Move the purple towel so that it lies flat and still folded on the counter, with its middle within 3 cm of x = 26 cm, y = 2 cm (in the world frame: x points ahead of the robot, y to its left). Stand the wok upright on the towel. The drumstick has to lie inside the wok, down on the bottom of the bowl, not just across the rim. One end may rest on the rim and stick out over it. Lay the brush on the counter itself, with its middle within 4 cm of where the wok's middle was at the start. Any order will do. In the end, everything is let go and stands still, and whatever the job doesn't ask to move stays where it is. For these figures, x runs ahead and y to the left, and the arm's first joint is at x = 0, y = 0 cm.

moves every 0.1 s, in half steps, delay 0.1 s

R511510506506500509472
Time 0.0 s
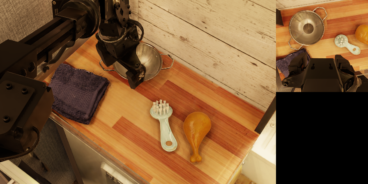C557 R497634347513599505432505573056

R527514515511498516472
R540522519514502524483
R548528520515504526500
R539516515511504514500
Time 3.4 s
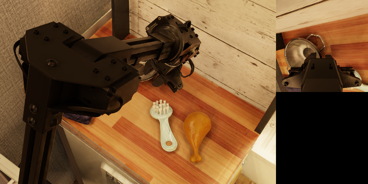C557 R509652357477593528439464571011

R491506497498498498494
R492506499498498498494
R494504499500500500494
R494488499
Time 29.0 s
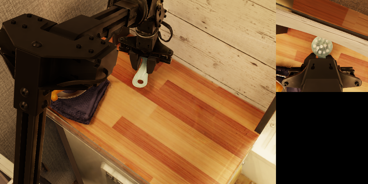C557 R505651362499600501405498532017

R493520505
R494524503
R494526503
R494522501
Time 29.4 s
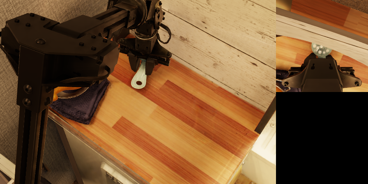C557 R505653363499600501406498533017

R492518501
R492518501
R494516499498500500516
R492514499498498500516
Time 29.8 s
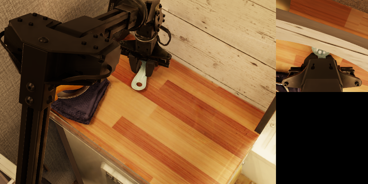C557 R505654363499600501406498533018

R492510501498498500513
R494510501
R494512501
R494510501
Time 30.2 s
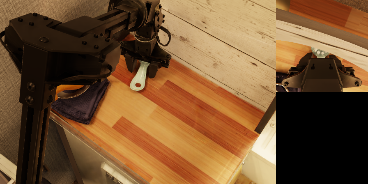C557 R505655363499600501406498533031

R494508499
R496504501
hold
hold
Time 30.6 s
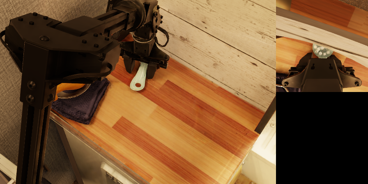C557 R504656363498600501406498533031

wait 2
R500484498
R502466500
R498444498
R498424498
R485436484510502512492
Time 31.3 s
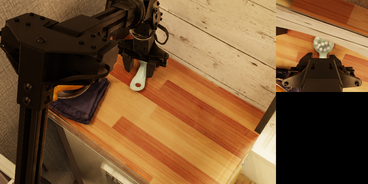C557 R504651362498600499406498533031

R470460467515502526492
R460482448512502532494
R465490443509504529500
R483492462507506517500
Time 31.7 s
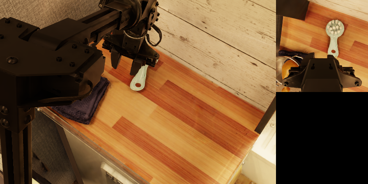C557 R496645357481598505407481533024

R485490472509504515500
R481492473509502519500
R482494469507504517500
R487494476506504513500
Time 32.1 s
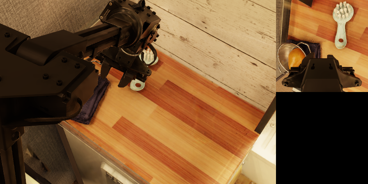C557 R491644351469595510411468533023

R493494483505502507500
R496494487505502505500
R496492487505502507500
R493492485505500507500
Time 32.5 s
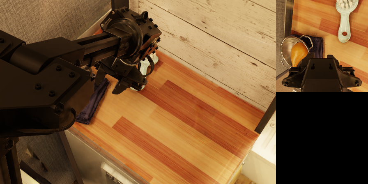C557 R489644348464592513414462533023

R493494485503502508500
R493494485503502508500
R496494489503500508500
R499494492
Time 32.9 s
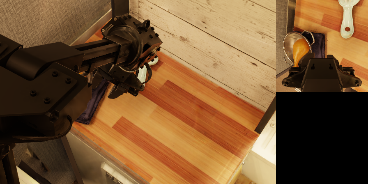C557 R487644346460590515416457533023

R501496496
R501496496
R501496496
R501496496
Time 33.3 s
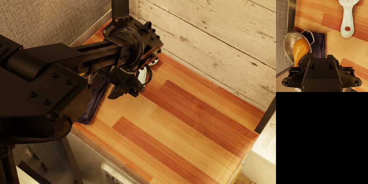C557 R487644345459590515416457533023

R500496498
R498496498
hold
hold
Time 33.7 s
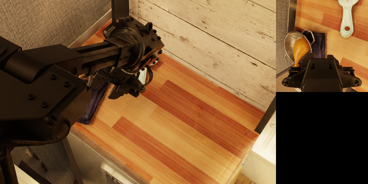C557 R487643345459590516416456532023

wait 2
R492518501
R483532505
R484528503
R487528504
